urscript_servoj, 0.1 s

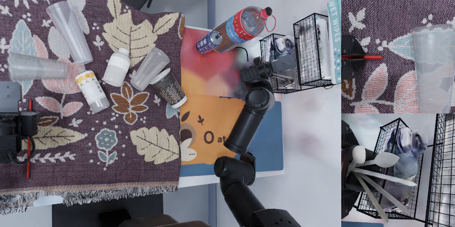R joints -24 -13 -19 -88 -43 40 -71, 525 -565 85, 26 -72 -64, -94 -34 0, 72. L joints 8 63 1 -119 124 63 67, 338 321 15, 21 0 -98, -2 -100 0, 7. Camera 299 195 859, 5 -39 -92, -2 -92 39
servoj([-0.4244, -0.2212, -0.3256, -1.5415, -0.7574, 0.6966, -1.2393]) # right
rq_move(86) # right
servoj([0.1385, 1.0955, 0.0200, -2.0686, 2.1615, 1.0964, 1.1646]) # left
rq_move(239) # left

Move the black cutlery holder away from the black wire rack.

servoj([-0.4241, -0.2212, -0.3235, -1.5397, -0.7549, 0.6921, -1.2393]) # right
rq_move(132) # right
rq_move(255) # left
